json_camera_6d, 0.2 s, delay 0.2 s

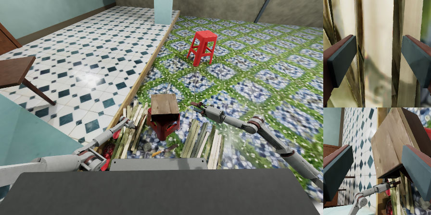R 211 -7 724, -57 -32 75, 47 63 62, 55. L -282 215 1113, 4 41 91, 97 19 -13, 52. Base. Camera 1095, 2 -61 -79
{"right": {"position": [0.211, -0.007, 0.724], "rotation": [0.670, -0.712, 0.209, 0.470, 0.625, 0.623], "gripper": 0.055}, "left": {"position": [-0.282, 0.215, 1.113], "rotation": [0.226, -0.894, 0.388, 0.973, 0.190, -0.130], "gripper": 0.052}, "base": [0.000, 0.000, 0.000]}

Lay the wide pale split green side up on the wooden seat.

{"right": {"position": [0.211, -0.007, 0.724], "rotation": [0.670, -0.712, 0.209, 0.469, 0.625, 0.625], "gripper": 0.056}, "left": {"position": [-0.282, 0.218, 1.118], "rotation": [0.226, -0.894, 0.388, 0.973, 0.190, -0.129], "gripper": 0.053}, "base": [0.000, 0.000, 0.000]}
